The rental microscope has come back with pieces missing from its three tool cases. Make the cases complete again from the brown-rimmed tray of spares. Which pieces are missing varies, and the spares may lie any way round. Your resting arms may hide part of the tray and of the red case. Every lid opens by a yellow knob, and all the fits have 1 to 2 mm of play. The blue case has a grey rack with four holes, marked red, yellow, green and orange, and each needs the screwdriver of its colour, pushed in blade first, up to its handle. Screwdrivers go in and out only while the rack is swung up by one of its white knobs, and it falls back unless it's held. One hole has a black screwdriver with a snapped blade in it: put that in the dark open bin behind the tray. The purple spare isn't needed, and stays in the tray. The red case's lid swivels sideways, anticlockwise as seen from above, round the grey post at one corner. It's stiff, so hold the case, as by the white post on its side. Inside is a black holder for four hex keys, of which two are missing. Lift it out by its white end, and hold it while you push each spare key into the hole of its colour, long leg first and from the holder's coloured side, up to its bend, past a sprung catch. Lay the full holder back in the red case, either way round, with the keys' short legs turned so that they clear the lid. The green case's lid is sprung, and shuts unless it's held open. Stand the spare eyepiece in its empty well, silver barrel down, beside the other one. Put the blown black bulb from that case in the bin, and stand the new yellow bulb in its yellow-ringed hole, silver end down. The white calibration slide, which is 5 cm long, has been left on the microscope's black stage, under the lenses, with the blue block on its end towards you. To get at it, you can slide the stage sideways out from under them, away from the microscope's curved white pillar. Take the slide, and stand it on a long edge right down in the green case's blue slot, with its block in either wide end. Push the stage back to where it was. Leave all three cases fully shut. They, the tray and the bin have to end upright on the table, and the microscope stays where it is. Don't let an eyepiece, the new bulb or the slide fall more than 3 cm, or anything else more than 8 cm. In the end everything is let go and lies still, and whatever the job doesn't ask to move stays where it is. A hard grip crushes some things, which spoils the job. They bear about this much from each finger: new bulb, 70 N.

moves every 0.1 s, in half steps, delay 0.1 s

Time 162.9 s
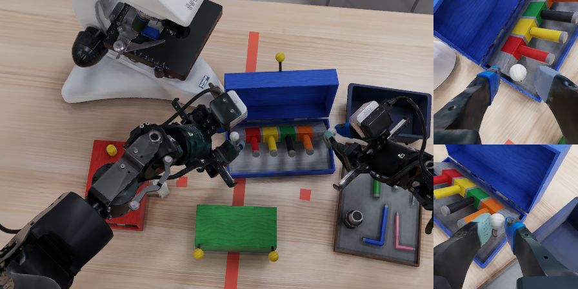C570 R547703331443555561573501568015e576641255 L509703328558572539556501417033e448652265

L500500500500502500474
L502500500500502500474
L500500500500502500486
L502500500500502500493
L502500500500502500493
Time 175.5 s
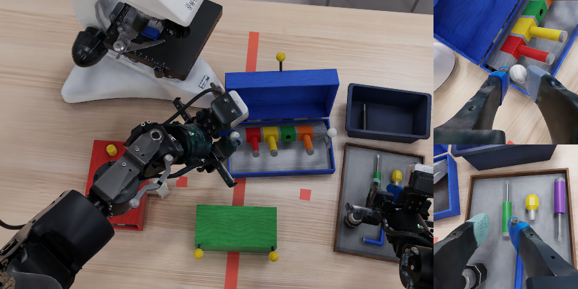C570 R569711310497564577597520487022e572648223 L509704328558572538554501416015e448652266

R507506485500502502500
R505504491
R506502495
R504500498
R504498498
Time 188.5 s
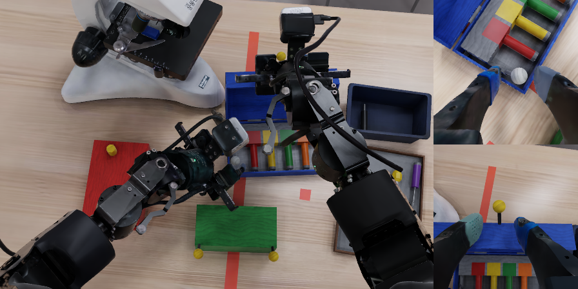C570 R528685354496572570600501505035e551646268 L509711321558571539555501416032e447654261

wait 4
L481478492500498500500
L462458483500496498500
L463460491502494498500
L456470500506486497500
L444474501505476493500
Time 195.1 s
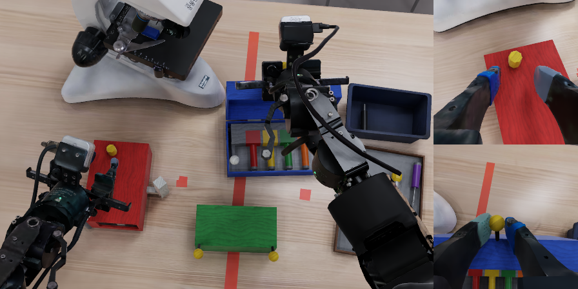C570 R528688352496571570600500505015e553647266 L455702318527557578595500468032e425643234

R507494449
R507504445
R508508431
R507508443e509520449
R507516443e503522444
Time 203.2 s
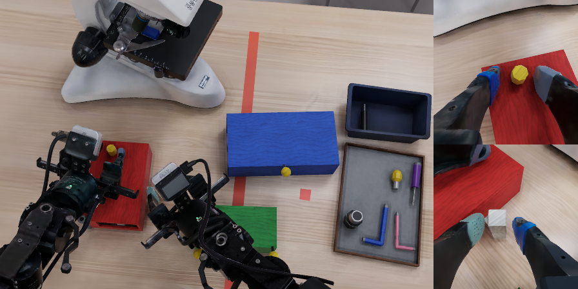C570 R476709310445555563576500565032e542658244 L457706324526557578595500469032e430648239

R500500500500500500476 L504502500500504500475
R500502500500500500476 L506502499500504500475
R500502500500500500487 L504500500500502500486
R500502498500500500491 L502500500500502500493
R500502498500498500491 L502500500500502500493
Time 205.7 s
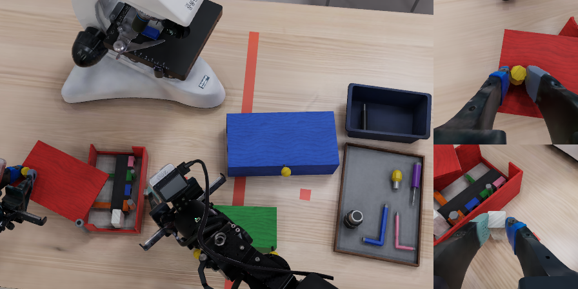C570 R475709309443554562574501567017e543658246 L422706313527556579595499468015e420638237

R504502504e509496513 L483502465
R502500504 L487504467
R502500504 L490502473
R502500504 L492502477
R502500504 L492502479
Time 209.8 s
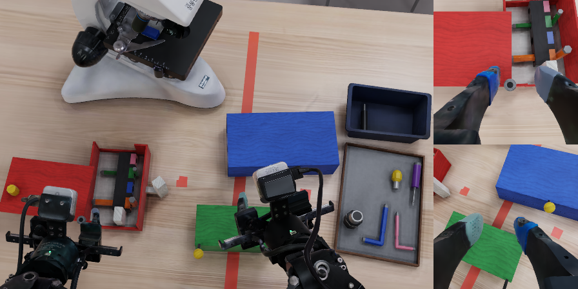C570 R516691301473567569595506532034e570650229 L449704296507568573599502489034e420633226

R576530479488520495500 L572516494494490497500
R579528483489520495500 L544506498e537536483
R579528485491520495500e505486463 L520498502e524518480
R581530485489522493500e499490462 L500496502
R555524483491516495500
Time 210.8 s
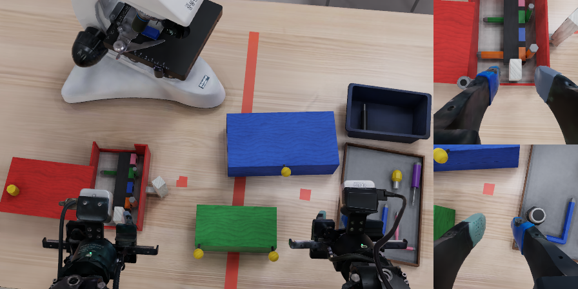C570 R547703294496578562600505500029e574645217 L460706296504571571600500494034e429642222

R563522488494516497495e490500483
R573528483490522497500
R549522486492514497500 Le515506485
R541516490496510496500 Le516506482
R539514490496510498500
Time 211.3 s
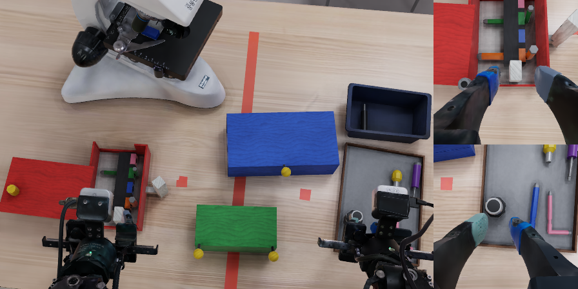C570 R560708292505581558599503488025e573644214 L460706296504570571600500494034e430643221

R539514492496510496500
R534510495496508496500
R528508497498508498500
R526506498498506498500
R522504498 Le513506489
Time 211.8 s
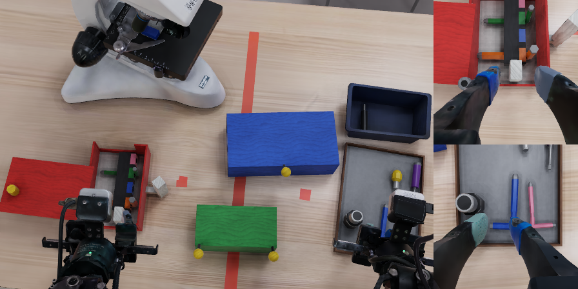C570 R566711290509584554598502480025e573644214 L459706296504570571600500494034e431643220

R522504498498504498500 Le515506489
R524504498498504496500
R522504498498504496500
R516500501
R510498503
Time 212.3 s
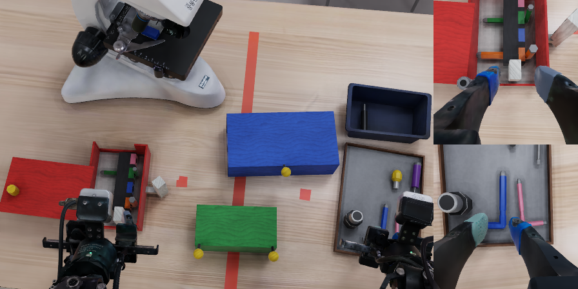C570 R569712289511584552597501477025e573644214 L460706296504570571600500494034e432644218

R508498503
R508498503
R508498501
R508498501
R506500501
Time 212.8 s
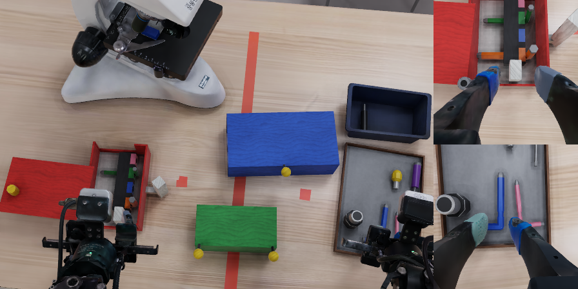C570 R570712289512584553597501477025e573644214 L460706296504570571600500494034e432644218

hold
hold
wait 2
R500514502500500500494 L500514504500502500493
R500526504500500500494 L501526506500502500493
R497528506 L499528508500500502495
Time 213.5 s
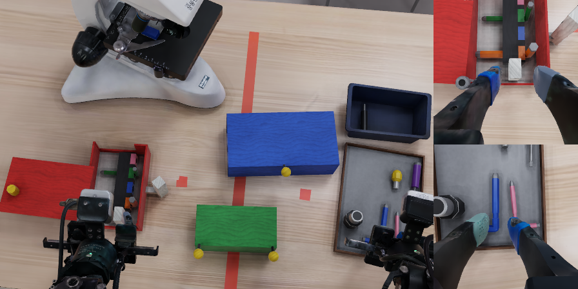C570 R572714289513585552597500477021e573644215 L459708296504571571600500494030e433644218

R493522509 L503524508
R495516509 L505518508
R495514507 L503516506
R495514507 L503514506
R493514507 L503514506
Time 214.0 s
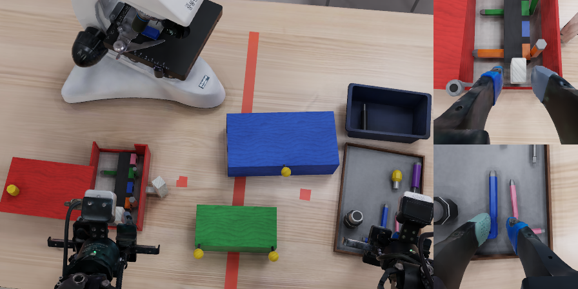C570 R572718290513585552597500476019e572646217 L459713297504571570600501494027e435647220

R495514507 L505514508
R492508505 L503510506
R494504503 L502504504
R494502501
R494502501500498502481 L502498504500502500480
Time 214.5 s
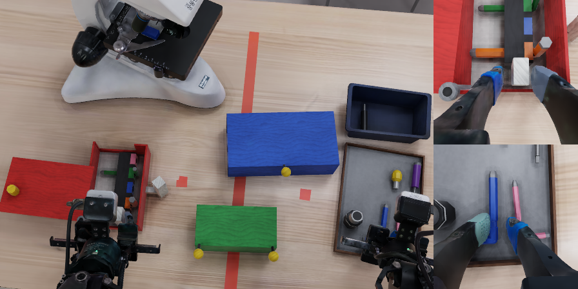C570 R572720291513585552597500476019e571647218 L459715297503571570600501494027e436648221

R494502501500498502481 L502498502500502500480
R496502500500500500493 L502498504502500500491
R496502498500500500493 L502498502502500500494
R496502498500500502493 L502498502500500500494
R496502498 L500498502500500500494
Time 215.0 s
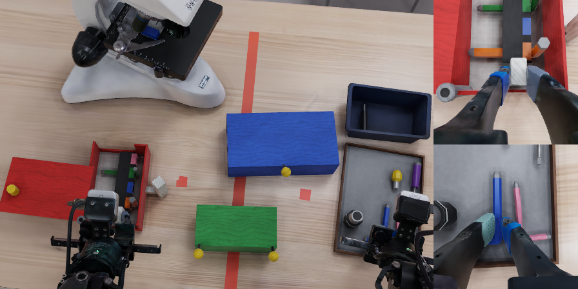C570 R572720292512584552597500477009e571647218 L460715298504571570600501494014e436648221

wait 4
R496472498 L500486500
R494442497498498502492 L498474498
R471422493497490510492 L496452500
R453418488493484517492 L492442501
R432420480490480521492 L498428504504502500490
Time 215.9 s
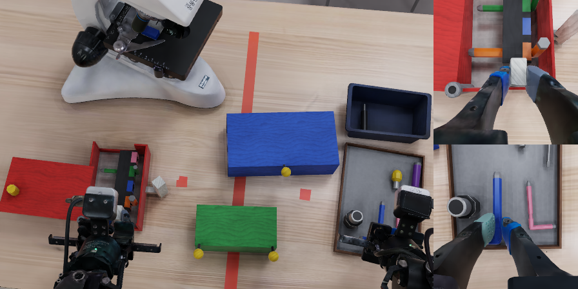C570 R565710290504587550598507480009e574644216 L460709297504572570600500493014e434646220

R428420480490478523492 L502426502504504496490
R434432484492480521492 L504446504509510491490
R443444491493484517492 L504470502513516489490
R447454493495486514492 L504486498511518491490
R444458499495486516492 L502490498511518491490
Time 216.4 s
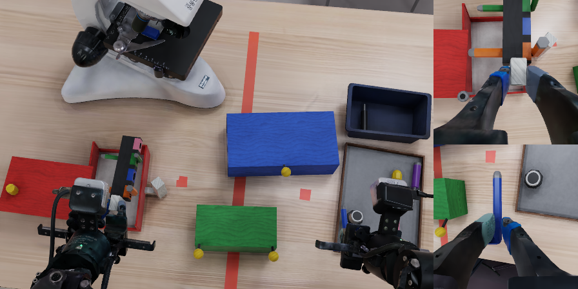C570 R548695285479589540596526494009e579639215 L462697298516567573599494484014e428640218

R440462499494484519492 L502490500511518487490e493486493
R440464503496486518492 L500492498509516489490e493488495
R438464508498486518492 L500492500511516489490
R430466506496486518492 L504492498513518487490
R432468508496486518492 L502492498511516489490
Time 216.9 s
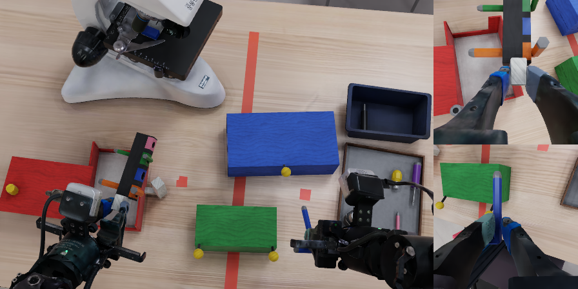C570 R532688283460587529591541504009e578642220 L464694298535556575593486467014e426636218

R431470510496486520493 L502492498509518489490
R429474510494486521493 L504490500511520487490
R433478510494488519493 L502490502511516487490
R431476512496488520492 L502490504513516487490
R427476511494486521492 L506490501513520487490
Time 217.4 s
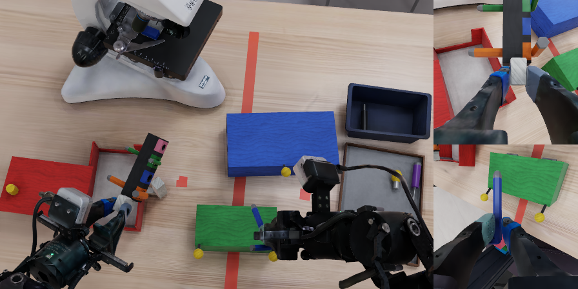C570 R515683283443580517582556512009e573648229 L466692297552544573585479452014e423635220

R428478508494486521492 L504492500511518489490
R429476510496486520492 L504490500511518489490
R430478508494488519492 L506490499511518487490
R438480508494488519492 L504492500509516489490
R456484506497492514492e487504531 L502494502507510491490
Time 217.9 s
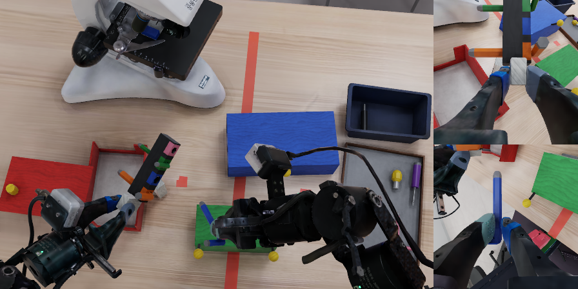C570 R498679284429570504570569517009e564653237 L468690297568531566573476436014e422636224

R467492513499496508492e493500531 L502492502507510491490
R476498518500498502492 L504492502507510491490e487494529
R480498522500498502492 L502494502505510491490e483492534
R482494520 L500494502505508493490
R485496515500500504492 L500494502505506493490
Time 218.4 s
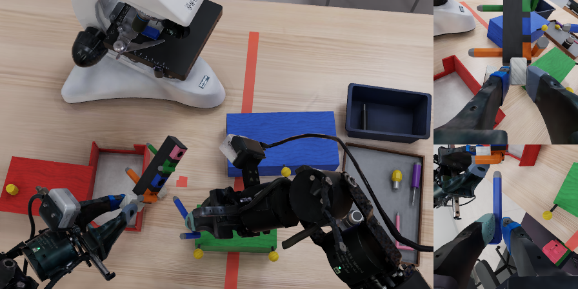C570 R490678286425566499565574518009e561654243 L470689297576522561565475428014e421636229

R485496511 L502496500504506496490
R491498509 L500496502504504496490e490492521
R495496509 L504490500507510489490e493498531
R501498506 L504488500511518487490
R502498504 L504490502511516487490
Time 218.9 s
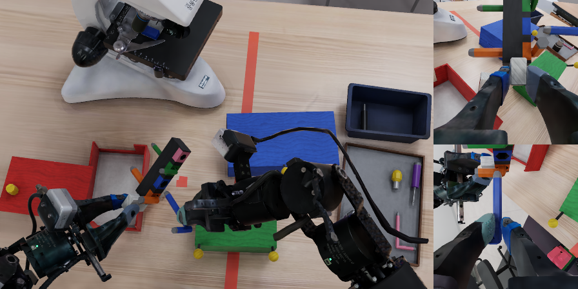C570 R488678287424565498564575518009e558655245 L471687296582515555557475422014e420637234

R502498504 L500494504505506493490
R502498504 L500498504e497498512
R502500504 Le495494511
R502500504 L496496502
L494494505
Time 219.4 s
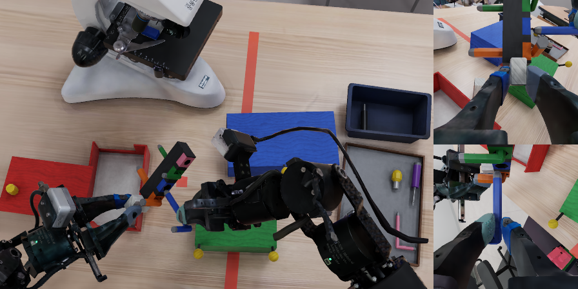C570 R488678288424565499564575518009e558655246 L472687296586510550551475418014e420638237

L494496505
L496498502
hold
hold
hold
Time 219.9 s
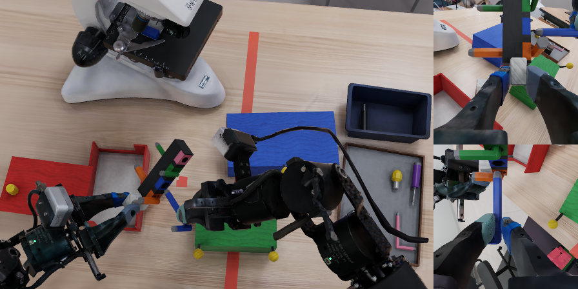C570 R488678288424565499564575518009e558655246 L472686296585510551552476418014e420638237

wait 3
R500498504
R501498510
R499498510
R497500508
R493498507
R492500505
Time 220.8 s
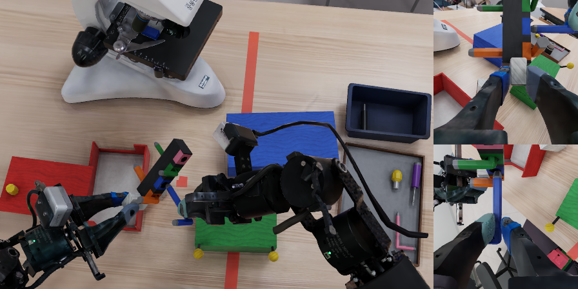C570 R488678290424566500565574518009e558654247 L471686296585510551552476418014e420638237

R493498509
R493498511
R493496513
R491498513 L506500497
R489500517 L506498495
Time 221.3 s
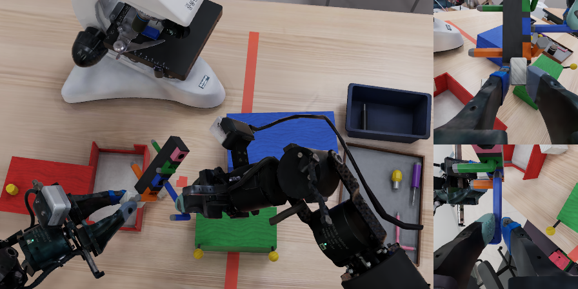C570 R487678291424565498564575517009e557654249 L470686297584510553554476419014e420637237

R491500517 L506498495
R489500517 L508498495
R490502519 L511498493500504496490
R490500521 L513496491498506496490
R490500523504504500492 L515494489497506494490
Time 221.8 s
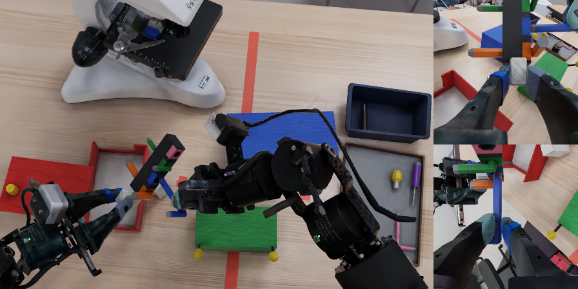C570 R486679293424565496564575517009e555654251 L469687298583512554555478420014e420637237

R488502523506504499492 L517494488499508494490
R486504523506504499492 L519494486499508494490
R486504527506504499492 L523494484499508494490
R484504528506506501492 L525492484497510492490
R484504528508506501492 L526488482497510490490
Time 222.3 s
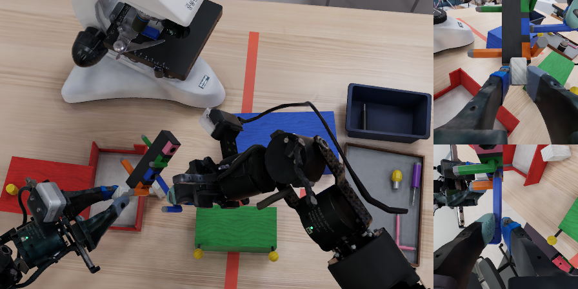C570 R484680295425565495564575517009e553654253 L467688299582513556558480421014e420637238

R488502525508506501492 L530488479497512490490
R494500523508506499492 L526490482499510490490
R499500506 L506498497
hold
hold
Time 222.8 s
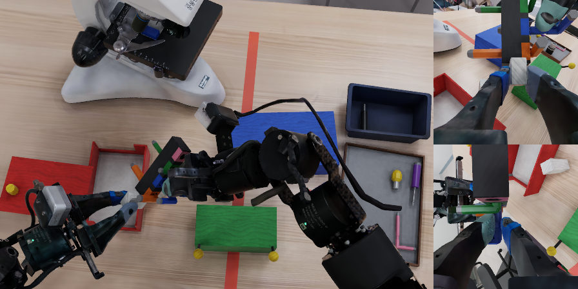C570 R482680298424565499564575518009e552654254 L471686297585510552552476418014e420637237

hold
hold
hold
R500498502500500500514
R500498500500500500511
R500500500500500500508
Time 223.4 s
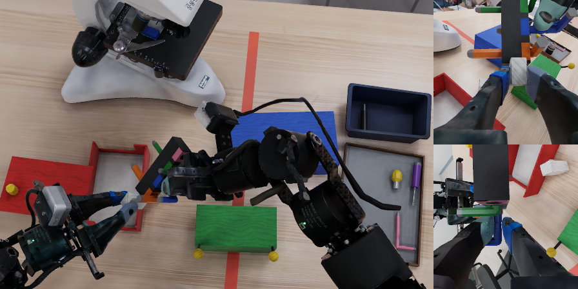C570 R482680298424565499564575518015e552654254 L471686296585509551552476418014e420638237

hold
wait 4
R518486494
R533472491498498500500
R541478470498500500482
R540492450500502500482
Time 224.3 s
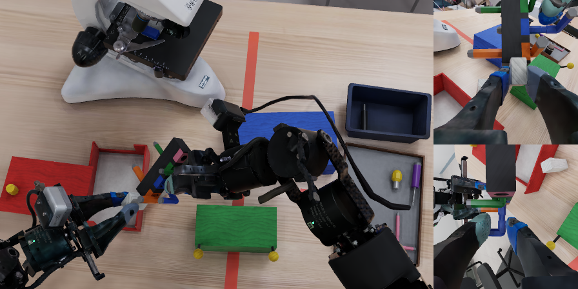C570 R485676297424565500564575519013e554654254 L471686296585509551552476418014e420638237

R513514447498500500493
R490528457
R484522479
R489512493
R487506515
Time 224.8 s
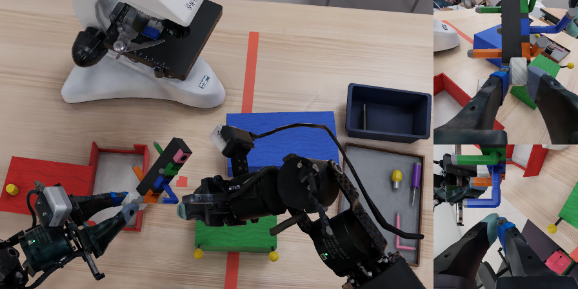C570 R487679289424565499564575518000e557655247 L471686296585509551552476418014e420638237

R484508526
R479506532
R479504534
R483502530
R486502527 L502498498
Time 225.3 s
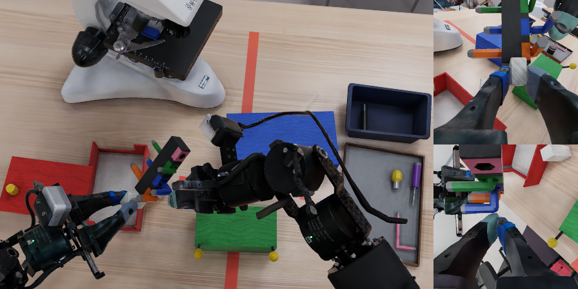C570 R483681294424565498564575517000e553655251 L471686297585510552553476419014e420638237

R486502523 L502498498
R488502523 L504500498
R491500517
R495498512 L504500496
R506492501 L506498495
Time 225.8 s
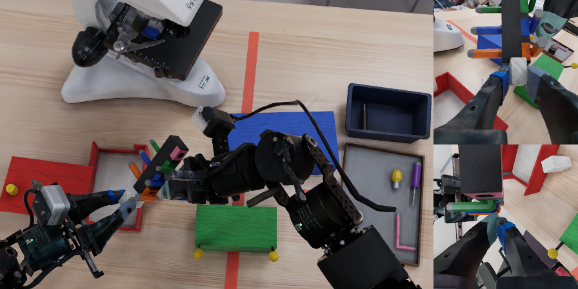C570 R481682297424565497564575517000e551654254 L470687297584510553554477419014e420637237

R513488493 L506498495
R517488486 L506498495
R515496491
R513498489 L496500504
R513498487 L494500505
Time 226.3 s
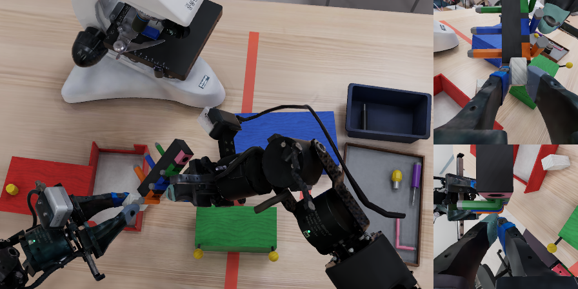C570 R483680296424565500564575519000e553654252 L472686296586509550551476417014e420637237

R513496487 L494500505
R513498485 L496500504
R513496485
R513496487
R509500491
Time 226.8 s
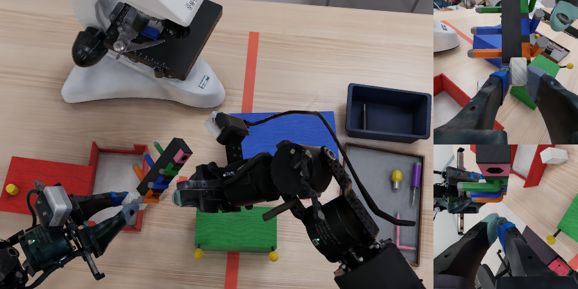C570 R486678294424565500564575519000e555655250 L471686296585509551552476418014e420637237

R503502494
R501502494
R502500496
R502500496
R502502496
R502502496
hold
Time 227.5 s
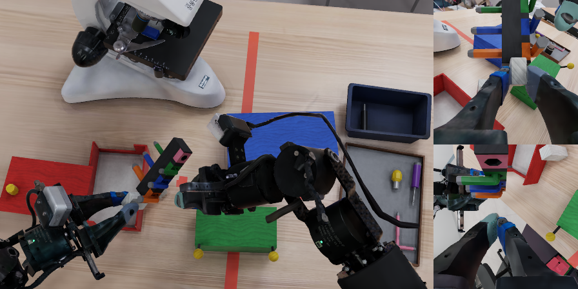C570 R486678293424565500564575518000e556654249 L471686296585509551552476418014e420637237

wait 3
R528510499505506491514
R556522499511512485506
R570530502512514483500
R574532497512514481500
R576532497514514481500
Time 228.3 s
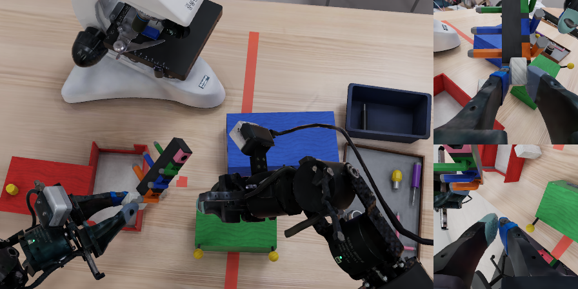C570 R496682292430571508571568518003e562654244 L471686296585509551552476418014e420637237

R572530495512514481505
R572532494512514481506
R574530495512514481505
R572530494510512481500
R572530494512512481500
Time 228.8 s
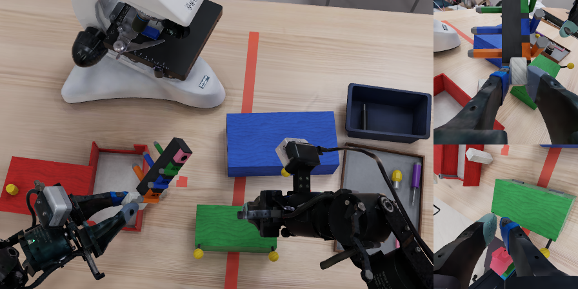C570 R513688292443578525582555515006e571650234 L471686296585509551552476418014e420637237

R574530493514512481500
R572530492510512481500
R569530490510512481505
R572530492512514481505
R571530490511512483500
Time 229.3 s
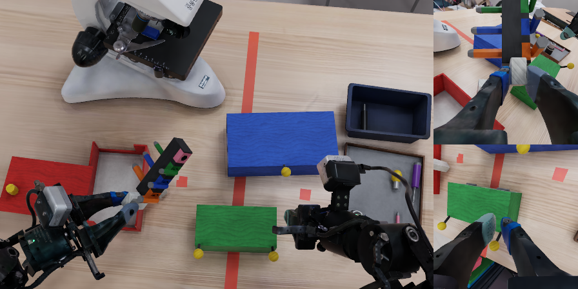C570 R530695292459582540591541511009e577645224 L471686296585509551552476418014e420637237

R571530488509512483500
R575532489510514479500
R569530490510512481500
R569530488510512481505
R573530489512512481505
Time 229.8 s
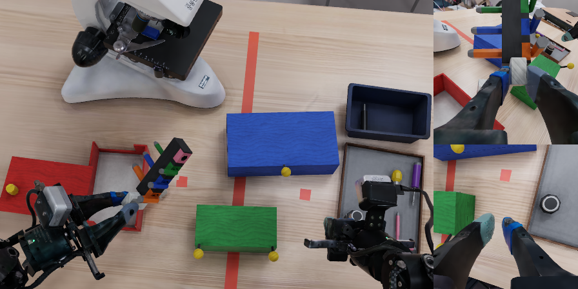C570 R546701291476582552596526504012e579639217 L471686296585509551552476418014e420637237

R569530490511512483500
R569530488509514483500
R570528492510514481500
R564526492511512483500
R537518493505508491500
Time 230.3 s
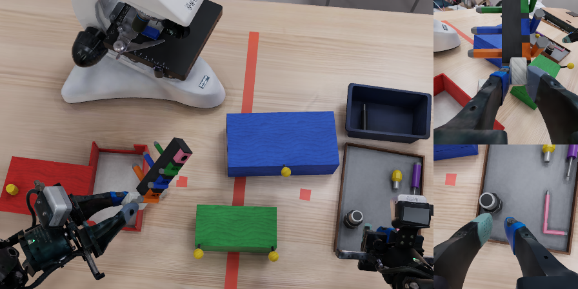C570 R564707290495578562599511495015e579637213 L471686296585509551552476418014e420637237

R530514495505506493500
R530512499507506491500
R532514497505506491500
R524512498505504493500
R520508498506504495500
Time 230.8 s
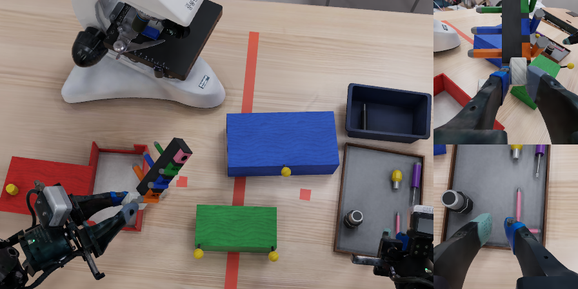C570 R572710289503576565599504490015e578638212 L471686296585509551552476418014e420637237

R516506499504504496500
R514506501
R514506501504502496500
R516504503506504495500e488510495
R512504503504504498500
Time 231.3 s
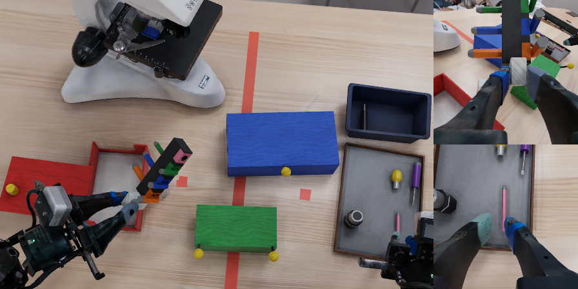C570 R576712288508574567599501487015e578638212 L471686296585509551552476418014e420637237

R504502502
hold
hold
hold
R501512508
R501522512
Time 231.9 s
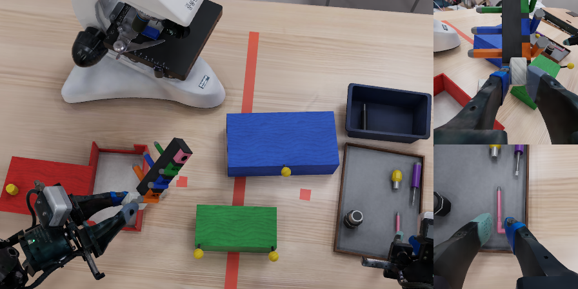C570 R577713288509574567599501486015e576639211 L471686296585509551552476418014e420637237

R501524512502498500500
R497518512
R499516510
R497508508
R497508508
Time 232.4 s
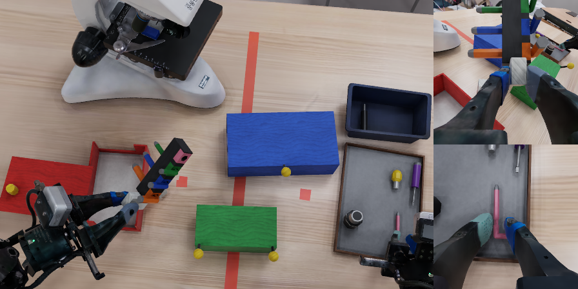C570 R578717290509573568599500486015e574643214 L471686296585509551552476418014e420637237

R499510508
R499514506
R499512508
R497506506
R496502504
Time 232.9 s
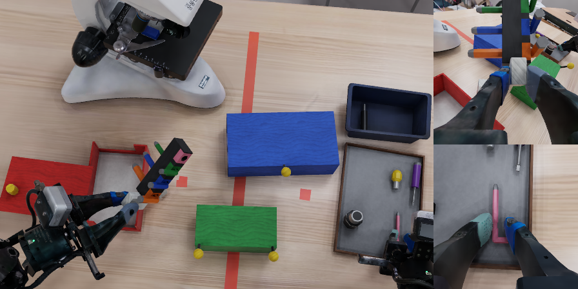C570 R578720291509573568599500486015e573644215 L471686296585509551552476418014e420637237

R496500502500500500485
R498500500500500500485
R498500502502500500495
hold
hold
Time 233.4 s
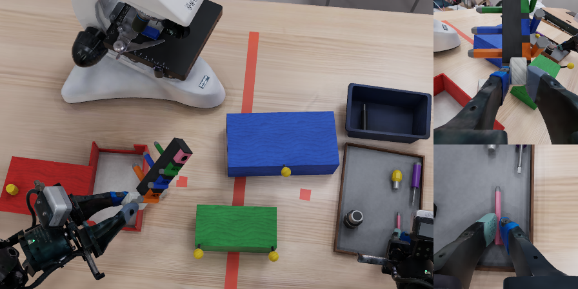C570 R577720291509573568599501486005e573644215 L471686296585509551552476418014e420637237

hold
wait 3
R498474500500498498496 L519490506491500513490
R496448500501496494496 L539480513482498528490
R490442505505490484496 L553460513483502530490
R486456503504488476496 L557456511484502528490
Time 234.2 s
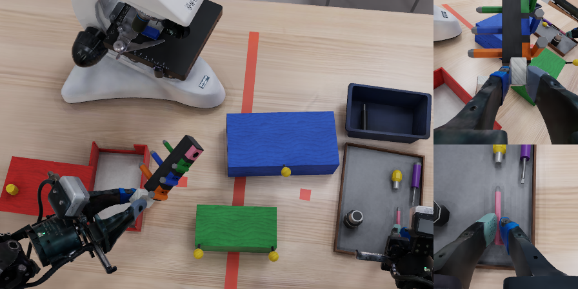C570 R576714292510571570599497488005e574643214 L475686298582526551557475422014e417633237

R472466507505484471496 L557460511484504528490
R467470509509482469496 L557460511483504530490
R467472511509482469496 L556456515485502530490
R467472511507482469496 L558454517486502527490
R467470515509482469496 L558456517486502527490
